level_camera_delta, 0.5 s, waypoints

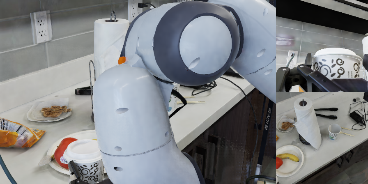R -101 382 623, -44 -68 58, 80 -1 60, 89. Camera 499, 0 36 93, 100 0 0

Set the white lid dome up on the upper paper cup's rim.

R532496456499500501500
